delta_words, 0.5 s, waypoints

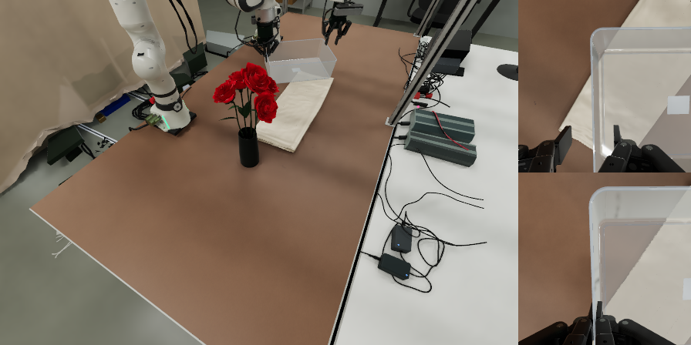R 28 559 1125, 7 100 1, 99 -7 13, 3. L 353 502 1163, -6 100 -2, -99 -6 -13, 50. Camera 779, -2 81 58, 100 2 0

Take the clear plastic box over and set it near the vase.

R left 33 up 102 near 62 cw 4 close 3 L right 56 up 87 away 48 tipaway 1 tipleft 1 open 1
